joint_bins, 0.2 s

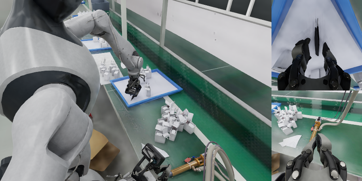R joints -148 -25 89 -132 -44 28 -28, 294 -255 183, 95 25 -20, 25 -97 0, 0. L joints -13 -50 62 -71 91 -31 21, 419 400 29, 0 0 -100, -76 64 0, 29. Camera 52 -552 768, 30 76 -57, 93 -37 0

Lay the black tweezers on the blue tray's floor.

128 128 128 128 128 128 128 0 127 128 128 127 128 128 128 63
